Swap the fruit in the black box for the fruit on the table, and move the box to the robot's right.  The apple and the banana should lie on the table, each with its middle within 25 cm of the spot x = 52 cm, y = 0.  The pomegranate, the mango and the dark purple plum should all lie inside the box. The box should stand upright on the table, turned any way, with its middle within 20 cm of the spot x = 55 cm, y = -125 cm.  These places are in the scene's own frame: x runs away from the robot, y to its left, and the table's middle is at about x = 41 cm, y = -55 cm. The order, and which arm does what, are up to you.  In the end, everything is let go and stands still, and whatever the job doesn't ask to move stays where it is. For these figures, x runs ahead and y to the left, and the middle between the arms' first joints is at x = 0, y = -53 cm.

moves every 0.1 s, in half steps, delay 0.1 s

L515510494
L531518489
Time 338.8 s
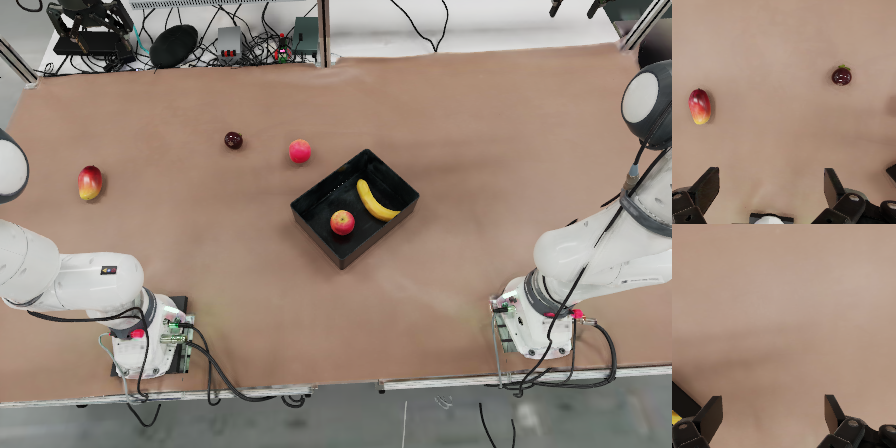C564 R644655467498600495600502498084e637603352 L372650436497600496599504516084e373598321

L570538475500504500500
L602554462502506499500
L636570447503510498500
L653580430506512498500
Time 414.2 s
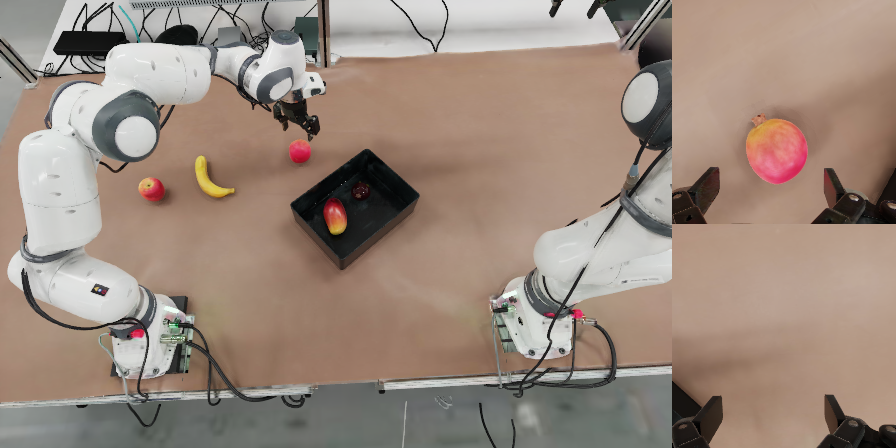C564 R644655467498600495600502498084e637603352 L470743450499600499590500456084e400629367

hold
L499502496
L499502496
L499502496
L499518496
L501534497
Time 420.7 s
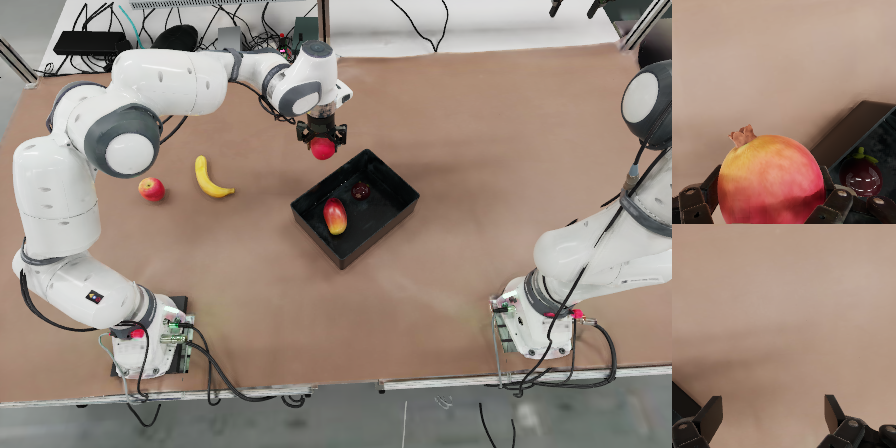C564 R644655467498600495600502498084e637603352 L494734427499600500600501497074e407623357

L606488363500422500490
L605496366500424500490
L609502368499426498490
L606528382501432497490
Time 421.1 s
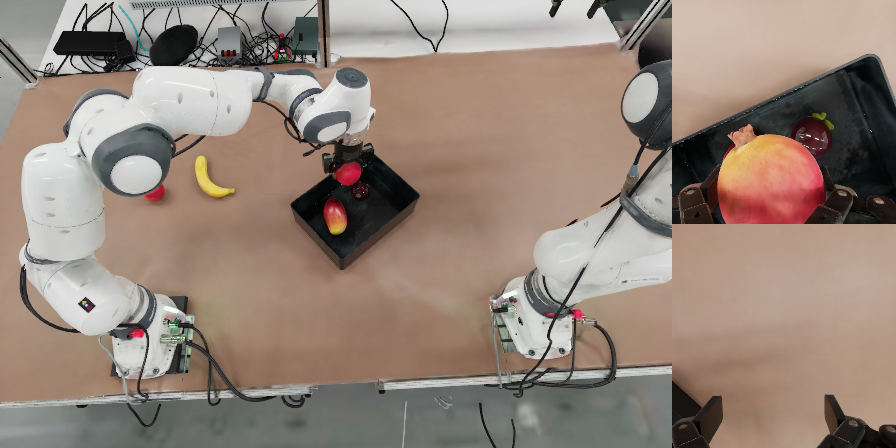C564 R644655467498600495600502498084e637603352 L511734405498600500594502534074e415623350

L605556395501438497490
L589592432499450496490
L573620465499460496490
L550622495499474496490
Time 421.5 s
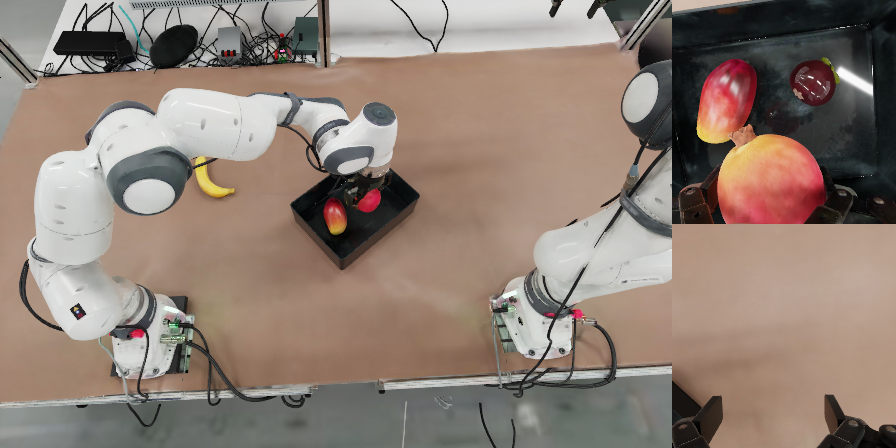C564 R644655467498600495600502498084e637603352 L524741387498600500580502559074e423626345

L533612514499484496490
L524584518499492496490
L520560515501494494490
L517540510502496496490
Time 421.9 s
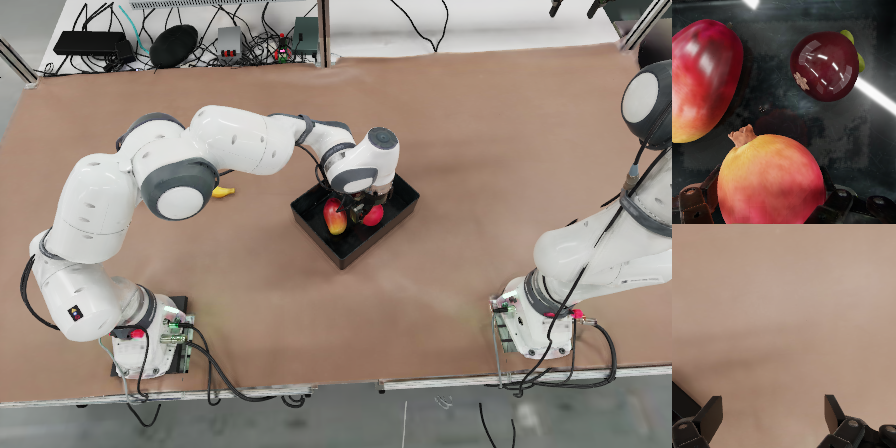C564 R644655467498600495600502498084e637603352 L527759386498600498576503565074e430635348

L513528508
L509520506
L506516506
L508510504
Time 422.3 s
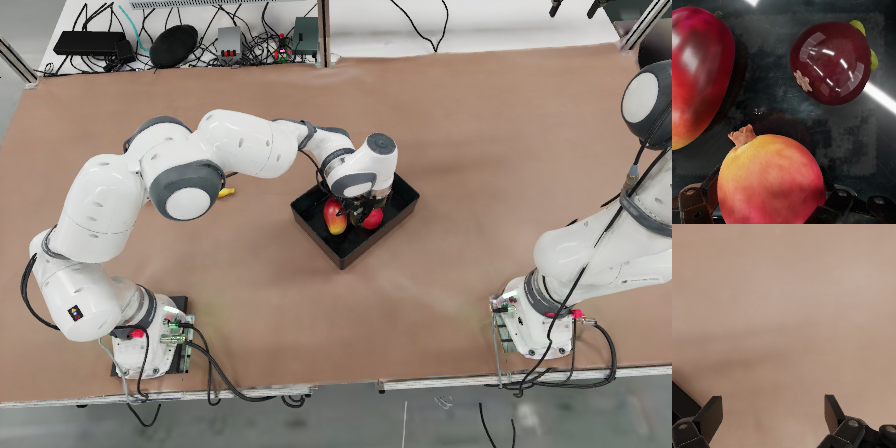C564 R644655467498600495600502498084e637603352 L527764386498600498576503565074e431638349

L508506504
L508504504
L506502506
L507502507
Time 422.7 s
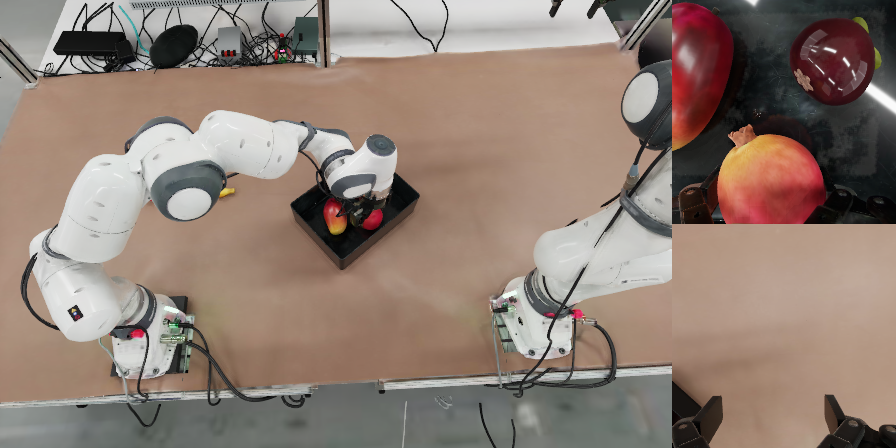C564 R644655467498600495600502498084e637603352 L527765386498600498576503565074e431639349

L505502504
hold
hold
hold
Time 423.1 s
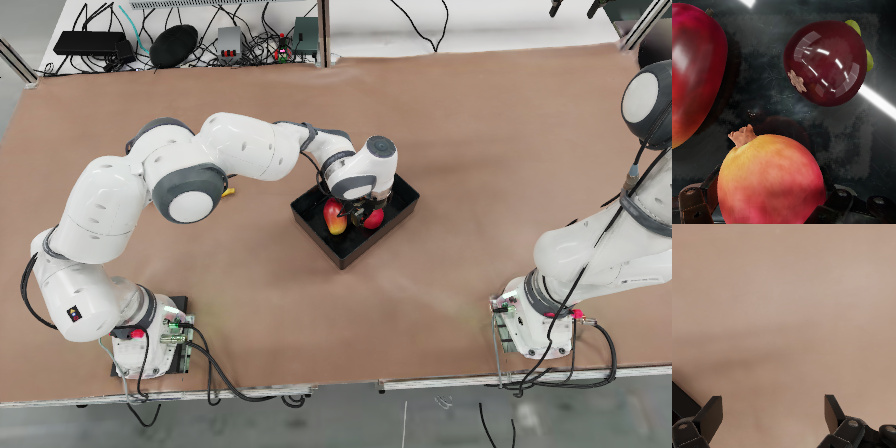C564 R644655467498600495600502498084e637603352 L528765387499600500575501566074e432639348

hold
hold
hold
hold
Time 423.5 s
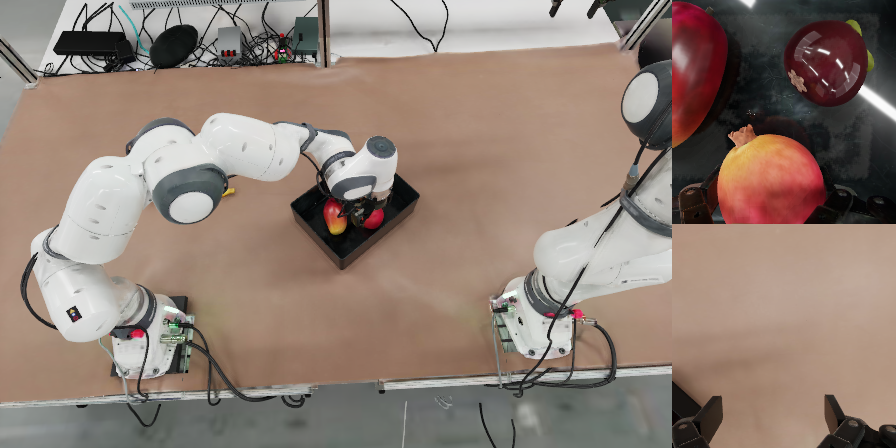C564 R644655467498600495600502498084e637603352 L528765387499600500575500566074e432639348

hold
hold
hold
R488510493 L500498500500500500514
R475520485500496500500 L500498500500500500511
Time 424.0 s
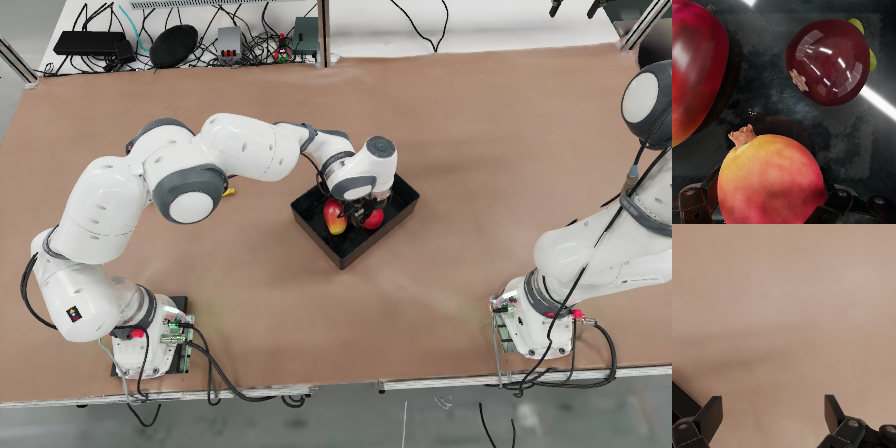C564 R644655467498600495600502498084e637603352 L528765387499600500575501567074e432639348

R447542468500492500500 L496482498500500500511
R421562452502488499500 L492464496500500500507
R393582428503482501500 L489424495
R378592409504478499500 L487386495
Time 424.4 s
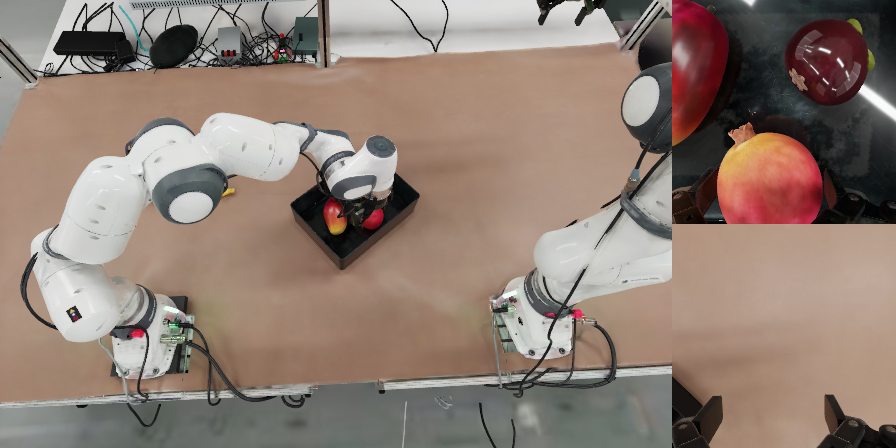C564 R637661465498600494600502503084e636602350 L528764387500600500574500567084e431637347

R371600394504474499489 L479346495
R372602389506472498489 L473320492
R376602388506470498475 L446316503
R378602392506468498485 L421324512
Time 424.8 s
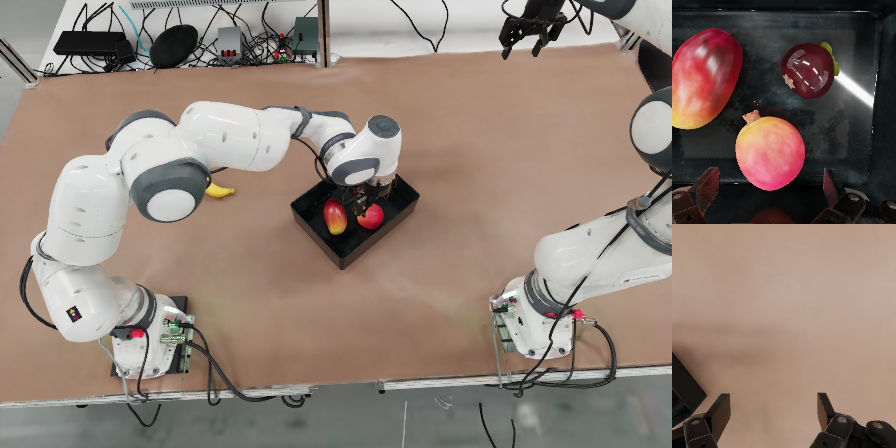C564 R617675454499600494598502517073e633599339 L529744388501600501574499568084e426629344

R381602395506466501471 L386350529497504502500
R379600400506464501481 L362372538495504503500
R379600403507462503478 L342394542495504503500
R378598406505462504491 L332408541
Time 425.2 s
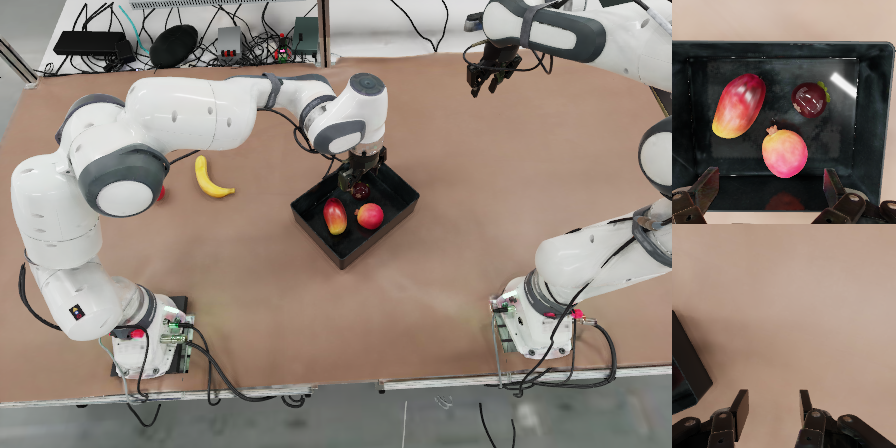C564 R597691441502600496594500535043e631598331 L517721394501600500574499567084e415617340

R378596406505464504493 L328416539
R378596406505464504500 L324420537
R378594409505466504500 L323422538
R376596410503468505500 L323422538
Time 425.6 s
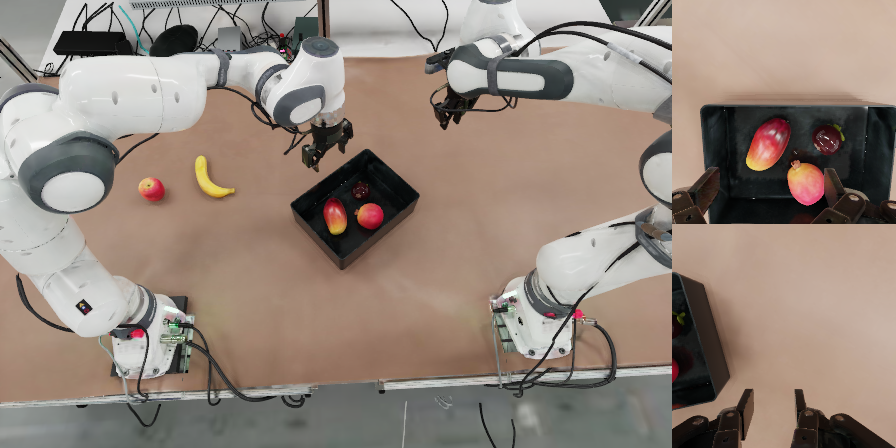C564 R578707428502600498585499552035e628598329 L494710403501600499574500567084e401607336

R379598418503474505500 L323422538
R381600424501478504500 L327422537
R403594442499486503500 L333424536
R427588460499492503500 L339426534
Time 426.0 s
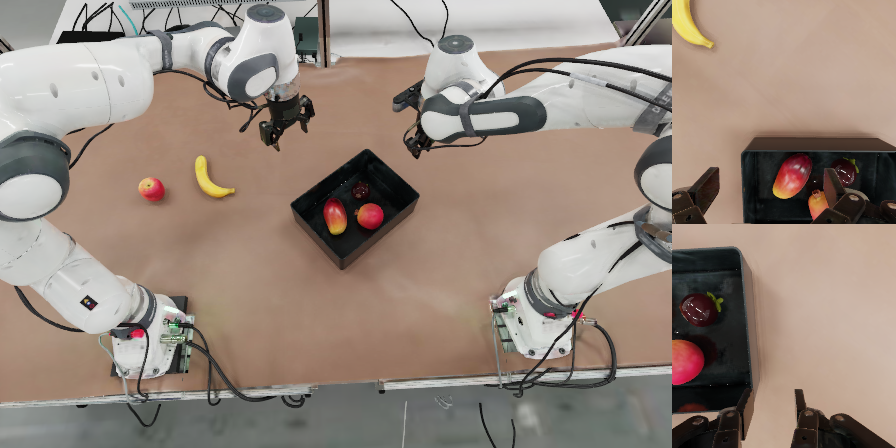C564 R560721415501600500576499565035e625598331 L469699412501600499574500567084e389601328

R462574483 L362436528
R485564496 L384444521
R497542499 L414458512
R500522500 L436468505
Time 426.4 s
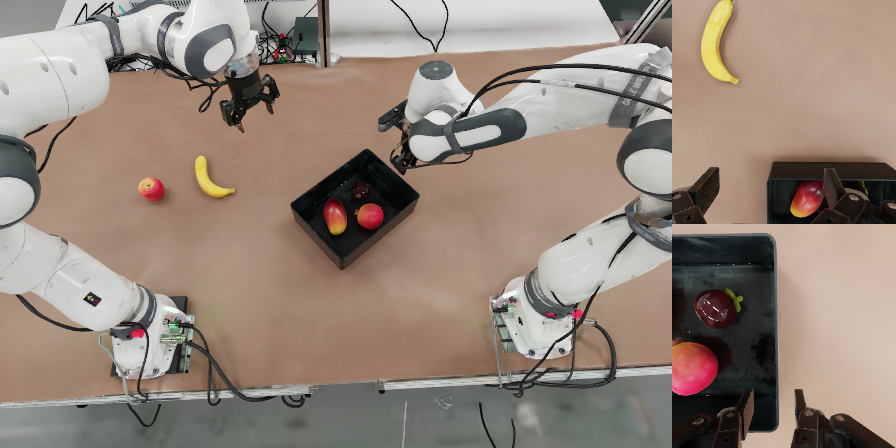C564 R553732411500600499574501567035e622600338 L449690419501600500574500567084e381599323

R501506502 L462478497
L477486491
R502498503 L485490488
L488490489
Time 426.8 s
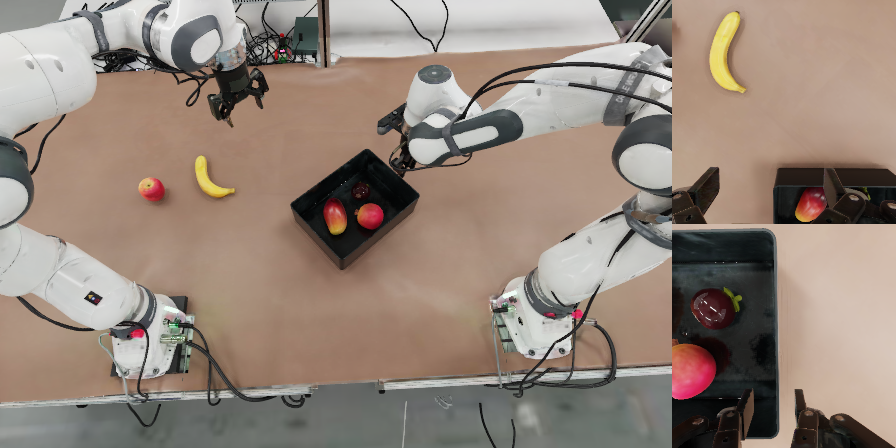C564 R553734411500600499574501567035e621600339 L444688421501600500574500567084e380598321

L488488489
L488488489
L489488491
L493490493
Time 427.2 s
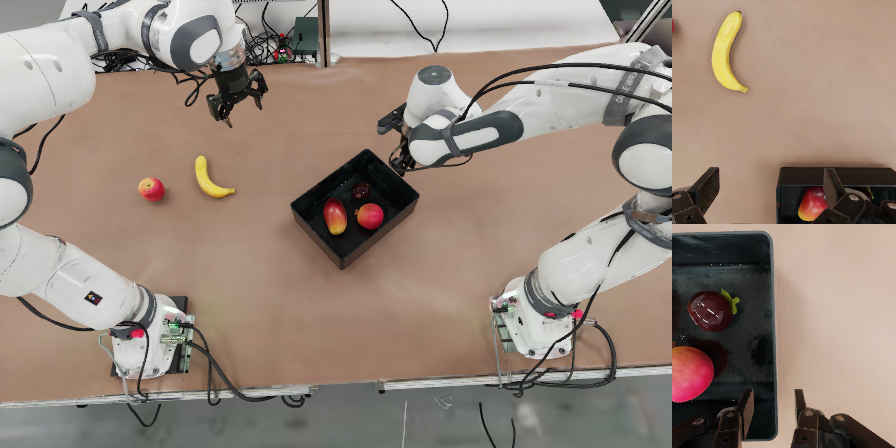C564 R553734411500600500575500567035e621600339 L443688420500600499575501567084e379598321

L495496496
L499500498
hold
L503504501
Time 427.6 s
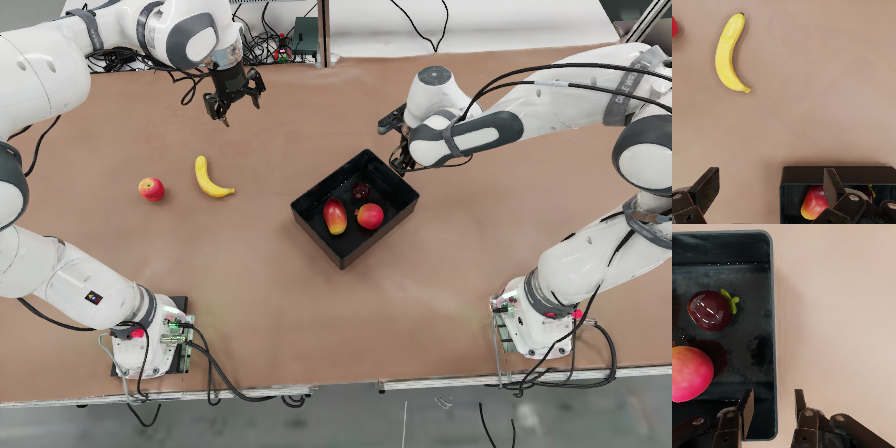C564 R553734411500600500575500566035e621600339 L442686419500600499575501566084e379598320

hold
hold
L502500503
L501500504
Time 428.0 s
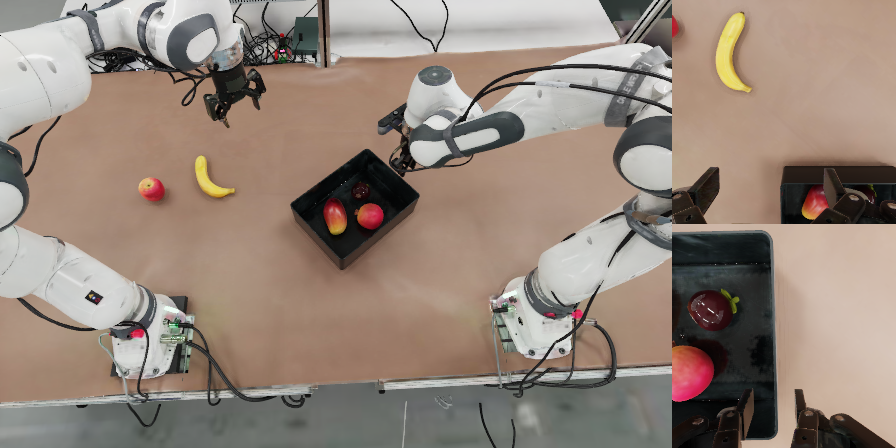C564 R553734411500600500575500567035e621600339 L443687419500600499575501566084e379598320

L501500504
L502500503
L502500503
L502500503
L502500503
L502500503
L502500503
L502500503
L502500503
R494522502 L502500503
R488542503 L502500503
R486570505 L502500503
R483594507 L502500503
R485596506
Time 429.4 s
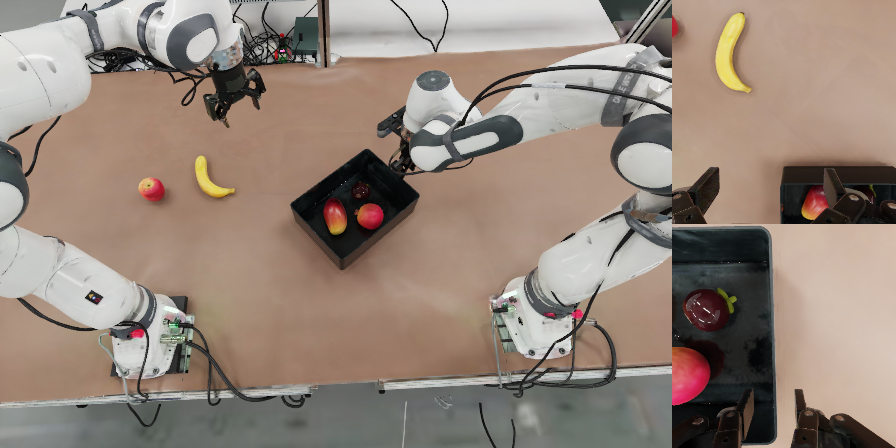C564 R553737411501600502575498566035e620601341 L443687419500600499575501566084e379598320

R487590506
R490570510
R493554512
R497530509
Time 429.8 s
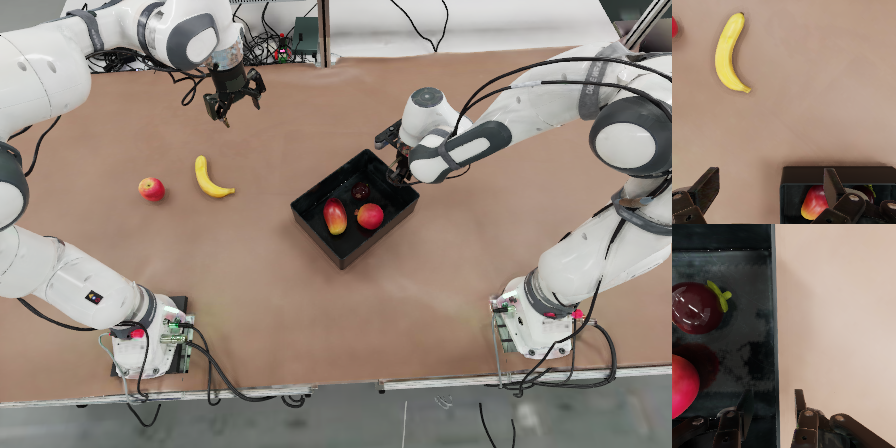C564 R553749410500600500575500567035e617604349 L443687419500600499575501566084e379598320

R501514504
R499506506
R499504506
R499504506
R499504506
R499504506
R499504506
R499504506
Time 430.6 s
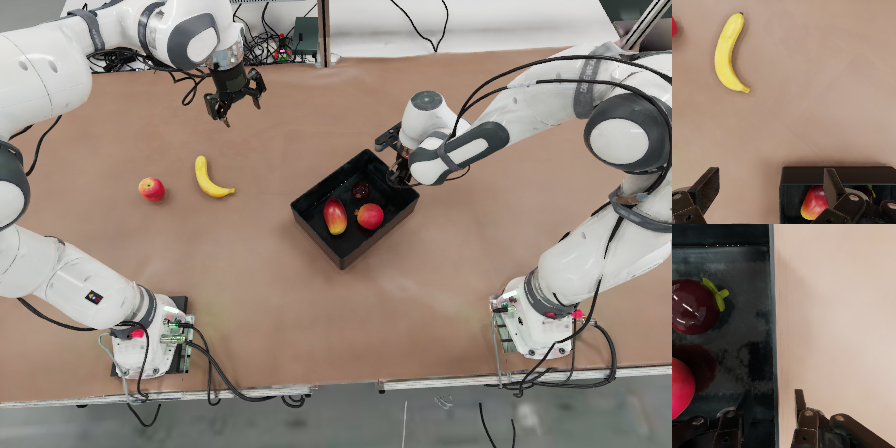C564 R553750410500600500575500567035e617605351 L443687419500600499575501566084e379598320

R499506503
R499506503
R498504501
R498504501
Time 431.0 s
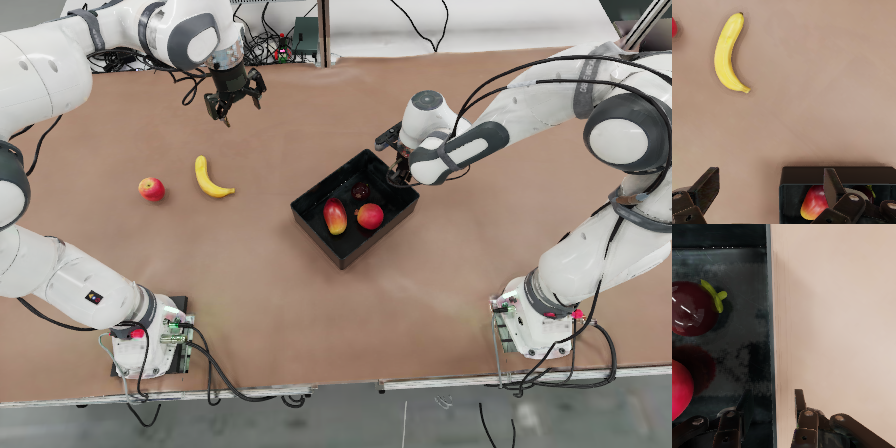C564 R553750410500600500575500566035e617605351 L443687419500600499575501566084e379598320

R497504499
R498504501
R498504501
hold
hold
